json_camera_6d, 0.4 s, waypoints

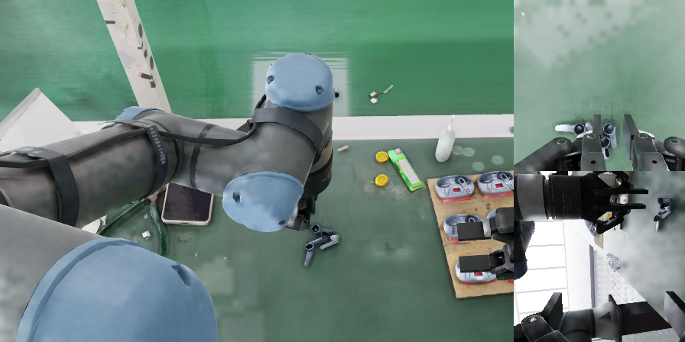R 249 98 780, -96 10 28, 29 53 80, 87. L 73 67 946, 8 54 84, 34 -81 48, 22. Camera 879, -9 -54 -84
{"right": {"position": [0.249, 0.098, 0.780], "rotation": [0.063, -0.841, 0.538, 0.288, 0.531, 0.797], "gripper": 0.087}, "left": {"position": [0.073, 0.067, 0.946], "rotation": [-0.937, -0.247, 0.248, 0.341, -0.805, 0.484], "gripper": 0.022}}

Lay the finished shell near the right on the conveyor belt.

{"right": {"position": [0.249, 0.098, 0.780], "rotation": [0.064, -0.841, 0.537, 0.287, 0.531, 0.797], "gripper": 0.088}, "left": {"position": [0.076, 0.076, 0.960], "rotation": [-0.937, -0.245, 0.250, 0.340, -0.804, 0.488], "gripper": 0.022}}
